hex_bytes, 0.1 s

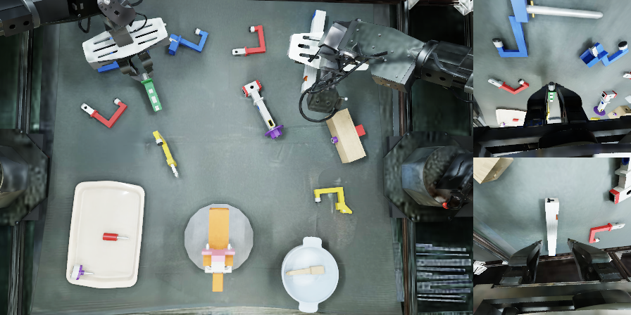R 204 640 265, 4 96 27, -99 0 15, 53. L -164 649 219, 8 98 -18, 93 -1 36, 13. Camera 699, 5 100 7, 100 -5 0

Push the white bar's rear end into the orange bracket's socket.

8067FC8448128077F037F800800800800800800FFF
